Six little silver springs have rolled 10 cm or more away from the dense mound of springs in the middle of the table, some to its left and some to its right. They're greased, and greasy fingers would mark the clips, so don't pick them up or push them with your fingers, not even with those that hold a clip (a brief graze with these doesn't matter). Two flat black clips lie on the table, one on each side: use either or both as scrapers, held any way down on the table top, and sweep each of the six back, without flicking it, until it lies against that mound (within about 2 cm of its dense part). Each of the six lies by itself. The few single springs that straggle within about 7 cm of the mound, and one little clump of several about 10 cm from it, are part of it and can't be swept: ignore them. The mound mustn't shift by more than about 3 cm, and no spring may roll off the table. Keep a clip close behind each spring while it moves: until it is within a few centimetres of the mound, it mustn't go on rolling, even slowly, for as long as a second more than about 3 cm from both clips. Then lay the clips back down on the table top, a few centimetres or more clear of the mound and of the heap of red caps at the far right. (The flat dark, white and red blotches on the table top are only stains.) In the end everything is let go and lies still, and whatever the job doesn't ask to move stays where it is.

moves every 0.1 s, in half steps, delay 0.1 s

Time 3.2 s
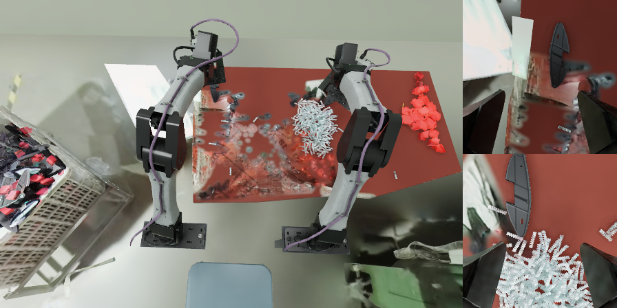C569 R600698383548580536565495424087 L474685395487575565598501519087

R507494542517512491500 L520544521508492501500
R505498538515510491500 L517544519506492502500
R502500532511510491500 L515542515504492502500
R502500526510508493500 L509532513504494502500
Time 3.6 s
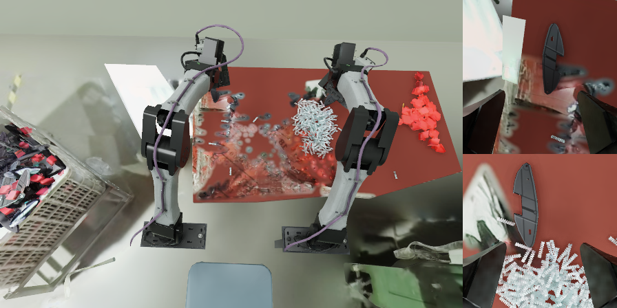C569 R601699387551577538561499421087 L477691396486574566598500521087

R502498522508506493500 L507528510502494502500
R503496516506506494500 L507528508
R503494516506504494500 L509530507
R503496516506504494500 L511532507
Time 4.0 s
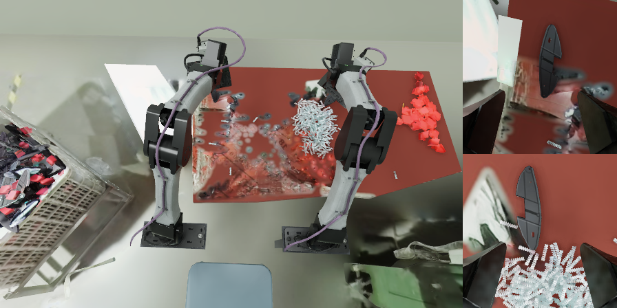C569 R601699388552577538560499420087 L478693397485573567597500522087

R501496514506504494500 L511532507
R501496514504504494500 L506528506502496502500
R501496514504504494500 L504522506
R501496512504504494500 L502520504
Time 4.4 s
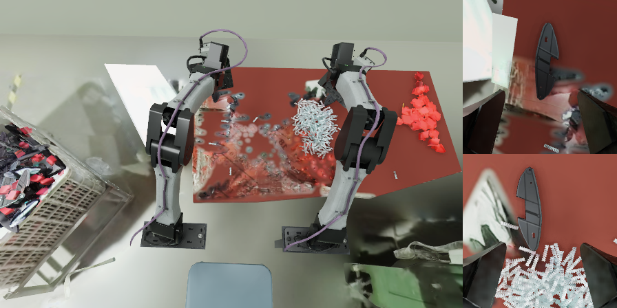C569 R601699388552576539560500420087 L479695397485573567597499522087

R501498512504504494500 L502516504
R501498512504504494500 L502516504
R501498512504504494500 L502516502
R501498512504502494500 L502516502
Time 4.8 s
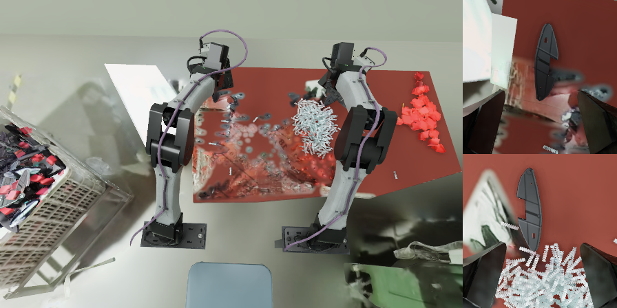C569 R601699388552576539560500420087 L479695398485573567597499523087

R501498512504502494500 L500516502
R501498512 L500516502
R503500510 L500516502
R503500508 L500516502
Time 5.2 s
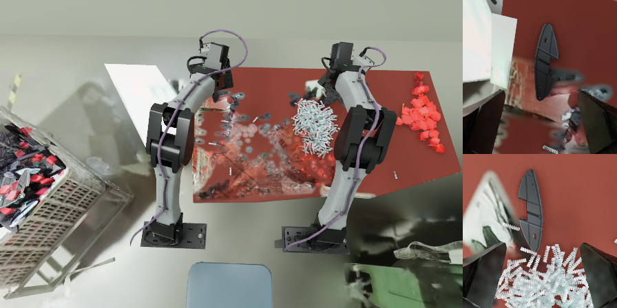C569 R601699389553575539560500420087 L480695398485573567597499523087

R503500508 L500516502
R503500508 L500516502
R503500508 L502514500
R501500508 L500508500
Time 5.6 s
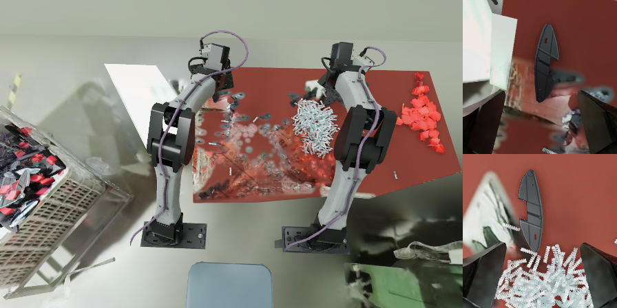C569 R601699389553575539560500420087 L480697398484573567597500524087

R503500508
R503500508
R503500508
R501500508
R508520522502502496481 L500522506500498500488
R510536531502502496481 L503538510500496500488
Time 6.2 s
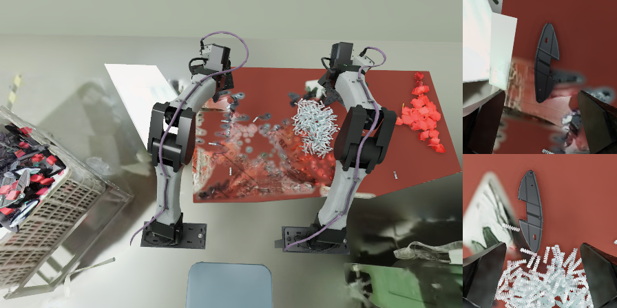C569 R601699389553575539560500420083 L480697398483572567597500524085

R513542537504502496489 L503548512500496500492
R512542529502502496486 L505546510500496500491
R512528525504502496487 L505532510502496500491
R512516525506502496492 L505520510504498500494
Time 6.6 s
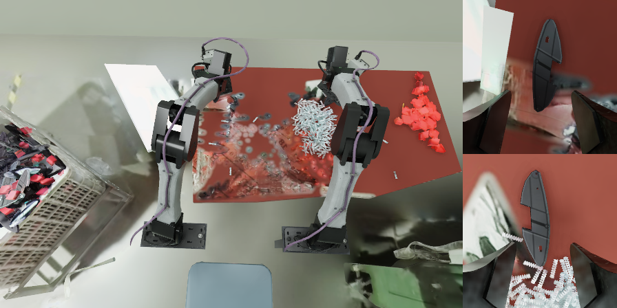C569 R602707393554575538559499420059 L480705399482573566597501526069

R512510521506502496500 L503514510
R511508517506502496500 L501512508
R511510515 L500514506
R511512513 L500516504
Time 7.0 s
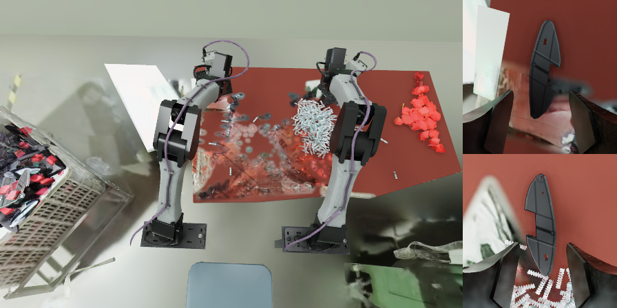C569 R602710395554574539559500419055 L480708400481572567596500526067

R511516511 L500516502
R511516511 L500518502
R511508509 L500512502
R511502509 L500506502
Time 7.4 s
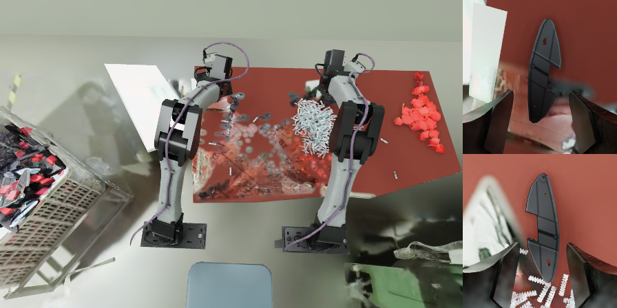C569 R602712396554574539559500419055 L480710401481572567596500527067

R511498507
R511496507
R510498505
R510498505
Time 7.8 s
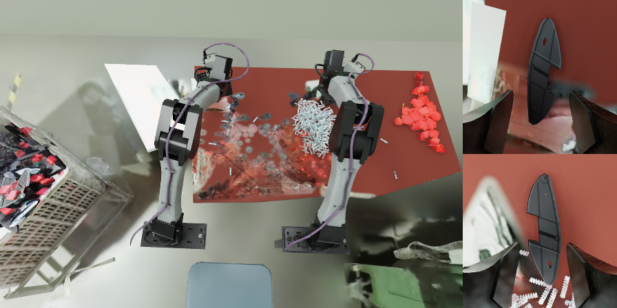C569 R602713396554574540559500419055 L480710401481572567596500527067

R510498505
R510498505
R510498505
R510498505
R510500503
R510500503
R508500503
R508500503
R508498503
R508500501
R508500501
R508500501
R508500501
R508500501
R508500501
R506500502
